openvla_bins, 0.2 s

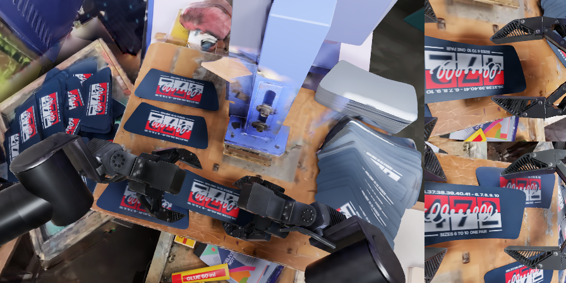R 41 140 780, -58 1 82, 33 -91 25, 80. L -41 114 786, 60 35 72, -32 93 -19, 103. Camera 841, 0 -32 -95

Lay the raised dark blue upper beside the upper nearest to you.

128 128 128 128 128 128 191 130 129 129 128 127 128 204
